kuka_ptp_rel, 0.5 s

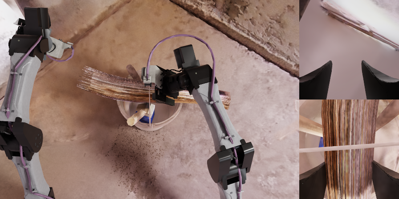R joints 26 131 135 -66 -39 -65, 436 -5 198, 5 72 -69, 98 11 18, 67. L joints 6 120 130 -54 -38 110, 510 490 343, 51 67 -55, -83 20 -53, 50. Camera -20 -46 1039, 45 7 -89, 16 -99 0

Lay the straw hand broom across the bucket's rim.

R: PTP_REL {A1 0.16, A2 0.17, A3 0.56, A4 -0.51, A5 0.40, A6 -0.09}
R: GRIP(25.8)
L: GRIP(50.0)
